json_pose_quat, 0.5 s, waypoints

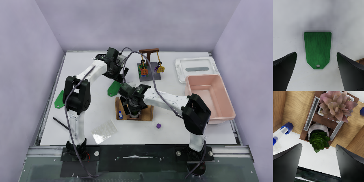R 225 15 84, 33 13 -93, 35 -94 0, 71. L 449 136 70, 38 -21 -90, -48 -87 0, 87. Camera -174 6 948, 52 0 -86, 0 -100 0
{"right": {"position": [0.225, 0.015, 0.084], "rotation": [0.035, -0.968, -0.174, -0.179], "gripper": 0.071}, "left": {"position": [0.449, 0.136, 0.070], "rotation": [0.054, 0.944, -0.244, 0.213], "gripper": 0.087}}

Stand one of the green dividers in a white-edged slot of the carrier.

{"right": {"position": [0.237, -0.013, 0.148], "rotation": [0.019, -0.975, -0.144, -0.169], "gripper": 0.072}, "left": {"position": [0.450, 0.144, 0.117], "rotation": [0.119, 0.839, -0.228, 0.480], "gripper": 0.088}}
